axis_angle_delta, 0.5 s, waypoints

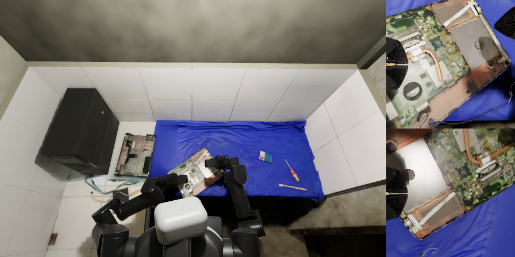R 481 -158 86, 26 36 -90, 95 8 31, 0. L 368 25 77, 26 -44 -86, -96 -13 -23, 0. Camera 80 -48 1343, 47 1 -88, 2 -100 0

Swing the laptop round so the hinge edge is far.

right position: -9.5 2.2 -0.7; rotation: 0.17 0.02 -0.99 23.0
left position: 8.6 -3.6 0.7; rotation: 0.13 -0.10 -0.99 24.5
